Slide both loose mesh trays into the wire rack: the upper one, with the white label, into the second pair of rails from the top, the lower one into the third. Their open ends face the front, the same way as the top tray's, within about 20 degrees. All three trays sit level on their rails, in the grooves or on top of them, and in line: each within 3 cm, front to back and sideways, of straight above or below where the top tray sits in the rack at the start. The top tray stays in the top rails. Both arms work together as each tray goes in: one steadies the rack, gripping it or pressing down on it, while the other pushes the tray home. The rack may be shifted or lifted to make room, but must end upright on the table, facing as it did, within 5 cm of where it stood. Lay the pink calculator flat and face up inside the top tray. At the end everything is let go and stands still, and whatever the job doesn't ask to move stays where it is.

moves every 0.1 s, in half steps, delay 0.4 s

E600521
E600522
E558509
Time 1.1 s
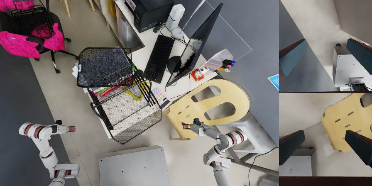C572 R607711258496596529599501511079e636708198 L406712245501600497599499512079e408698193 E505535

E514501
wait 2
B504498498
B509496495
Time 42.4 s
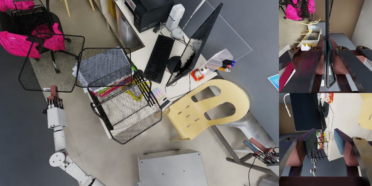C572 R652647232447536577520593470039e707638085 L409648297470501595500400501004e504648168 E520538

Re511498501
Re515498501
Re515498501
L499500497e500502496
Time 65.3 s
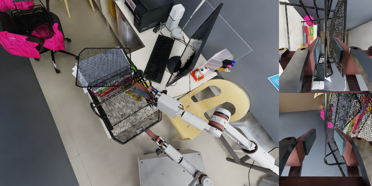C572 R510624290423529556517595474039e651618208 L524657246424496565502400496026e521654136 E520538

R505498498 L507500490e513498482
L505500489
L503498493
L503500493
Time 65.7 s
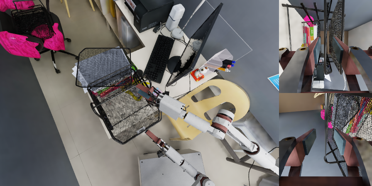C572 R512623289423529556517595474039e653619208 L526656243424496565502400495026e521654134 E520538

L503500493
L504500495
L503498495
L503498495
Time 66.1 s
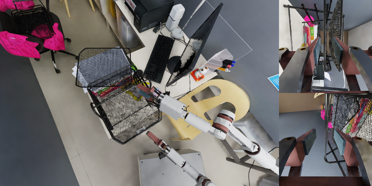C572 R512623289423529556517595474039e653619208 L527657242424496565502400496026e523654132 E520538

L502500496
L502500496
L503500495e510498487
L504500495e510498487
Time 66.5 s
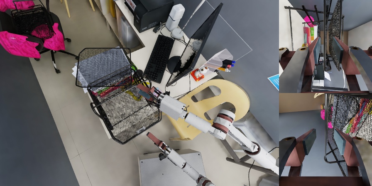C572 R512623289423529556517595474039e653619208 L527657240424496565502400496026e523654131 E520538

L503500495
L502498496
L502500496
L503500495
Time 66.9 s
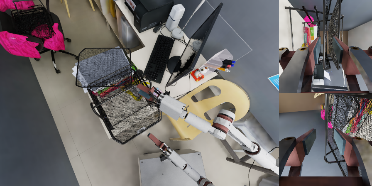C572 R512623289423529556517595474039e653619208 L529656239424496565501400496026e524654130 E520538

L503500495
L502500496
hold
hold
hold
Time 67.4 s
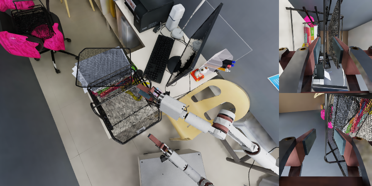C572 R512623289423529556517595474039e653619208 L529656239424496565502400496026e525654129 E520538

hold
L483504479500498500500e492500480
L440516421498490499500e470502428
L392524354495484497500e443496369
L364518311495480497500e423482331
L358500304494478499500e419464329
L379484334494482499500e432454355
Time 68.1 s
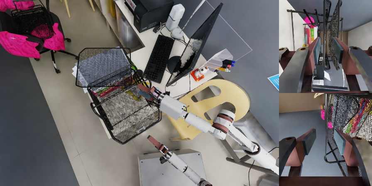C572 R512623289423529556517595474039e653619208 L524657232422497563501400496026e521653120 E520538

L423484393496490500500e454462405
L470492457e480482462
L495498491
hold
